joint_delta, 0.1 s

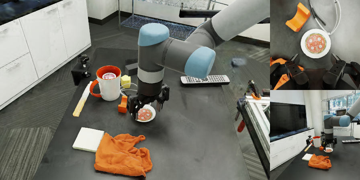R joints -209 -76 125 -140 -90 31, 469 -106 43, 1 0 -100, -86 -50 -1, 82. Camera 487 404 577, 4 -76 -65, -100 -6 1

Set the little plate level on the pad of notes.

R499505502498500499501
